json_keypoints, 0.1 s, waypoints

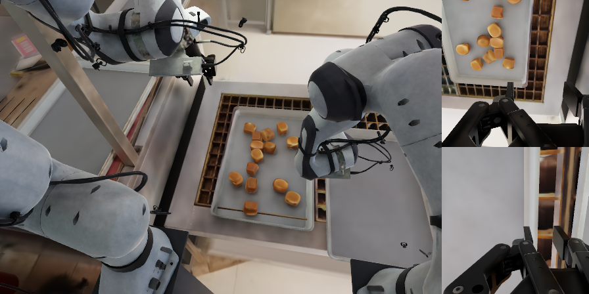R 453 -213 -253, -1 -21 -98, 0 98 -21, 30. L 476 237 184, 19 -12 -98, -1 99 -12, 59. Camera -106 7 719, 54 19 -82, 19 -98 -10
{"right": {"points": [454.0, -188.3, -135.2, 453.2, -237.4, -247.4, 453.2, -188.8, -257.7]}, "left": {"points": [453.3, 251.5, 301.1, 475.1, 276.6, 179.2, 476.0, 198.3, 188.8]}}

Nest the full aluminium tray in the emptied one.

{"right": {"points": [459.2, -191.0, -122.5, 458.0, -233.7, -237.4, 458.2, -184.5, -244.9]}, "left": {"points": [475.8, 253.4, 258.6, 490.2, 273.2, 135.6, 490.5, 201.0, 145.7]}}
